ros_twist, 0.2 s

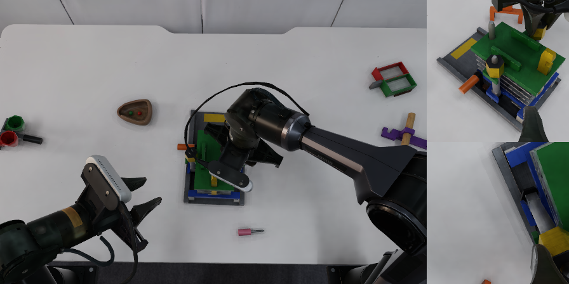R 258 -61 147, 3 -2 -100, 47 88 0, 25. L 152 118 254, 50 -64 -59, -78 -63 2, 40. Camera -1 1 858, 38 0 -92, -1 -100 0

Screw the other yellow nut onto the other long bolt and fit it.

right_twist: {linear: {x: 0.000, y: -0.001, z: -0.003}, angular: {x: 0.00, y: 0.00, z: 0.00}}
right_gripper: {position: 0.000}
left_twist: {linear: {x: 0.000, y: 0.000, z: 0.000}, angular: {x: 0.00, y: 0.00, z: 0.00}}
left_gripper: {position: 0.040}
